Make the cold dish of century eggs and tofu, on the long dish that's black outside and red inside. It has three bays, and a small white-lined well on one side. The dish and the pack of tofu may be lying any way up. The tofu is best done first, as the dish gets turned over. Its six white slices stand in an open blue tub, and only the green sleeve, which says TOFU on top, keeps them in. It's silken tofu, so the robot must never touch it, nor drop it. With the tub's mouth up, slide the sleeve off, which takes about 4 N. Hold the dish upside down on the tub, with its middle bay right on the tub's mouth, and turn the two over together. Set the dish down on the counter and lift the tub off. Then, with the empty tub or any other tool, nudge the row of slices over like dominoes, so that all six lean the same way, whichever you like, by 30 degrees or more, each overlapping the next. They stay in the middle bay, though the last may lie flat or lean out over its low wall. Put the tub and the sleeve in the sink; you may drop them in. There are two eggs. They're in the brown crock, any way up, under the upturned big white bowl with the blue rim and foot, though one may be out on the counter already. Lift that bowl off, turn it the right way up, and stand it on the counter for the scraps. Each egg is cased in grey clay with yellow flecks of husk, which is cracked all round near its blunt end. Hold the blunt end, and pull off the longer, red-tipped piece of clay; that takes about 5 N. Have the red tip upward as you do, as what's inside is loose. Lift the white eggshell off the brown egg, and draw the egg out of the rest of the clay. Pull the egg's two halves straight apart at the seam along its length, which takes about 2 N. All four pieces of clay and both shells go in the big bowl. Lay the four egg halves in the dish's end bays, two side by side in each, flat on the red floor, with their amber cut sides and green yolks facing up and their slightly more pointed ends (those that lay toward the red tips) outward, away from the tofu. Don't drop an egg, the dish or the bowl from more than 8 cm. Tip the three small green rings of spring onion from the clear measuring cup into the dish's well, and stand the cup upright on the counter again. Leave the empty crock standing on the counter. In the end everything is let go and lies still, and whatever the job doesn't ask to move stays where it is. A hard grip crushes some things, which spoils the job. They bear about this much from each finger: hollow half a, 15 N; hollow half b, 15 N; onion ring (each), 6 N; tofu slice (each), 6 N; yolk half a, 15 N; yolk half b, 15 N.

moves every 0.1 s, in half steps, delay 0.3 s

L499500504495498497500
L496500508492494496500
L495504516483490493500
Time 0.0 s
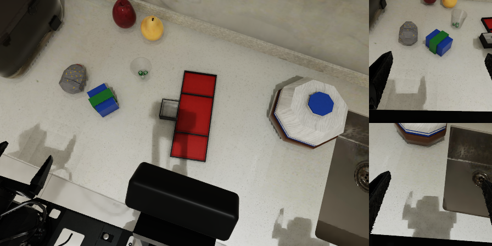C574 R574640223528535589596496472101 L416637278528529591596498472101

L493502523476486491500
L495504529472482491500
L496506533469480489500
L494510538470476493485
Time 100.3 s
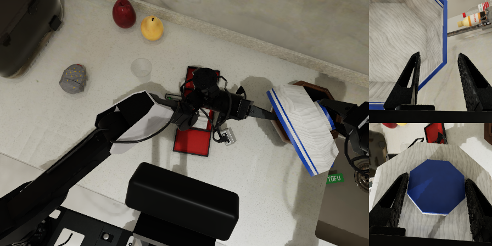C574 R567622292458566562557572461062 L555648297591479463533588533041

hold
L507498496
L513498494
L527502487499500503500
L537502484
L539502478497500503500
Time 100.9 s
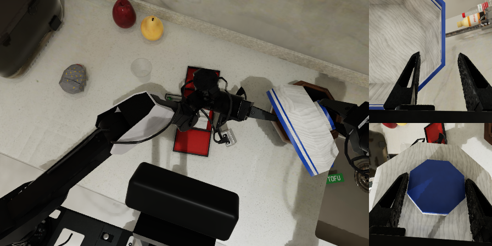C574 R567622292458566562557572461062 L555649297591479463534588533041

L537502479
L525502485
L515502493498498501500
L506502498498498501460
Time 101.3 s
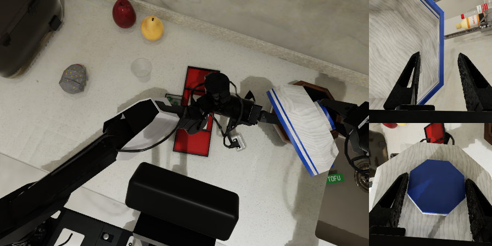C574 R567622292458566562557572461062 L562649294591480464532589532041

L502502499500500500460
L502500499500500500474
L500500500500500500494
hold
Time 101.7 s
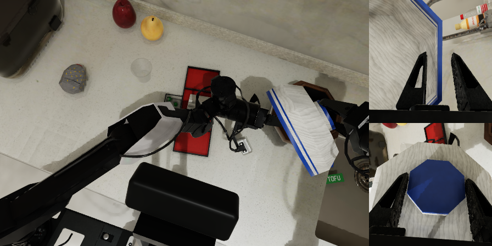C574 R567622292458566562557572461062 L565649292592480465532589532017

hold
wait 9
R499500498500500500525
R499500498500500500525
R499500498498500501517
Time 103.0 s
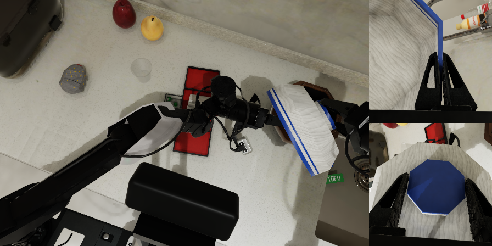C574 R567622292458566562557573461062 L565649292591480465532589532005

L497494499
L498492501
L498492501
L498492501
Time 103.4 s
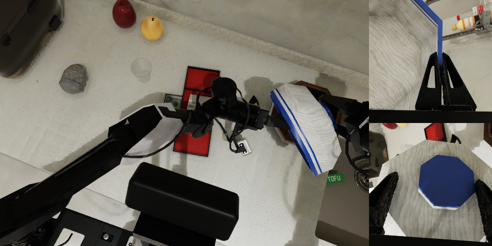C574 R568621292459566563557572461085 L565651292592482466530590531004

R506496498 L501494502
R511490494 L501496502
R526476489 L497498497497500503497
R539468485 L494502489494500508497
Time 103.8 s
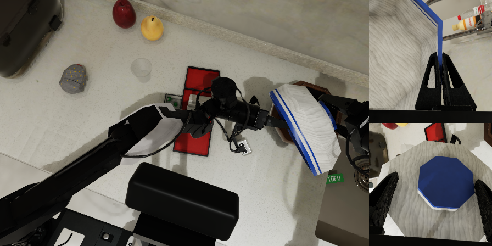C574 R568621292458566562557573461085 L565650292592481466530590532004

R545482496499500490500 L485504475489498516497
R544504504496496482500 L481508462484496522497
R534540518492492475500 L475506451480496528497
R529566530490490470500 L472512448477496531497
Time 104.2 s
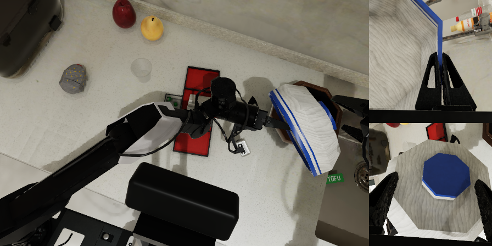C574 R572616290458566562558572462085 L564651291593484466527592530004

R520578534487488468500 L471510451477496531497
R514580535487486466500 L472512454477496531497
R506552525492490482500 L484508470485498520497
R504550526492490482516 L484508472485498520497
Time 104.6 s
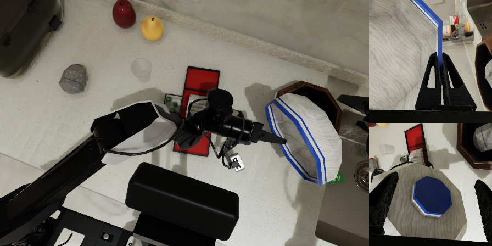C574 R579622293469576558573558464085 L559654283596498471507598517004

R514560529492486471516 L480514466480496528497
R506544523496490480509 L485506473485498520497
R505556522492490482500 L486506471485500520497
R511564528491488472500 L482512470481496525497
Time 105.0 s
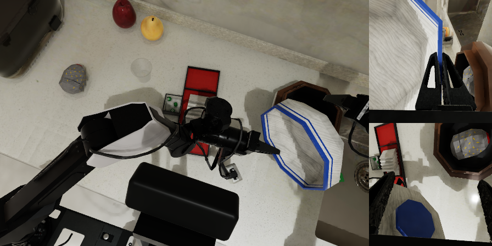C574 R582632298481584551585540467095 L555656277596511474490599504004

R505548522494490481500 L485506475487498517497
R503556522491490480500 L485506473487498519497
R513564527490488470500 L481512475482496527497
R504546524494490481500 L487506479487498517497
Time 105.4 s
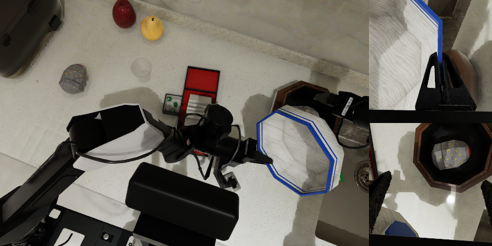C574 R584641303492588547593524472100 L551659271594523474474596492004

R499548517492492488500 L488504477487498517497
R508544516494492483500 L483512474481496525497
R505532515496494487500 L479512469477496531497
R498524507496496495500 L480512471477496531497
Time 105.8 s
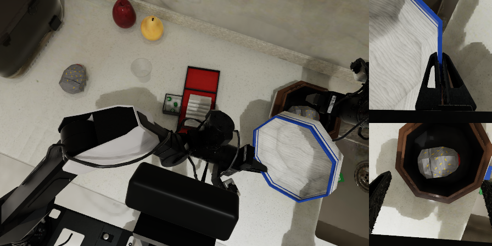C574 R586650307503590543597508477100 L548661267590533473461590481004

R497514503 L484510476479496530497
R498506501 L484508478479496530497
R498504501 L485508480479496530497
L487508481480496530497
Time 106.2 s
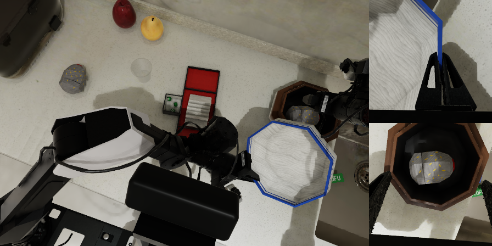C574 R587654309508591542598501480100 L544665262582548470444575466004

L489510485479496530497
L489512485479496530497
L487518485479496530497
L489518485478496528497
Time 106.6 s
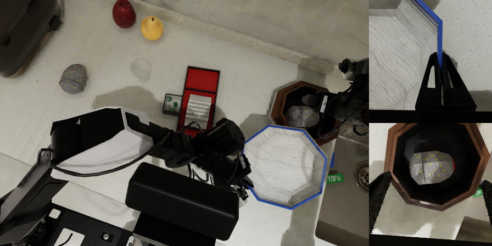C574 R587655309508591541598501480100 L540667258571560464430554453004

L494510489485498518497
L496510493487498517497
L494510494484498520497
L492512496485498520497
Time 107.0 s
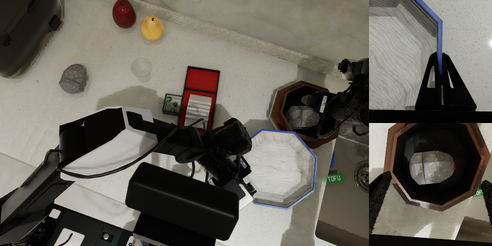C574 R587655309508591541598501480100 L537670255560567457424531443004

L493514498486498522497
L491514499483496525497
L496512501487498517497
L497512503491498511497
